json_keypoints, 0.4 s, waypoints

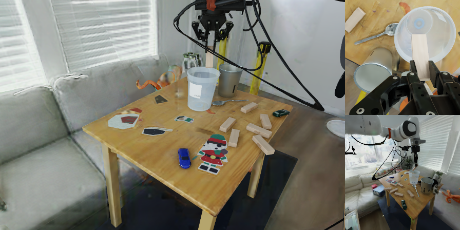R 649 -108 219, 5 -11 -99, 87 50 -1, 24. Camera 323 605 420, 48 -71 -52, -83 -56 0
{"arm": {"points": [643.6, -95.4, 338.7, 630.3, -119.0, 219.7, 668.3, -97.2, 219.2]}}

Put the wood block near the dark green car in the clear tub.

{"arm": {"points": [649.1, -79.9, 338.8, 650.7, -103.2, 220.6, 668.4, -93.1, 220.6]}}
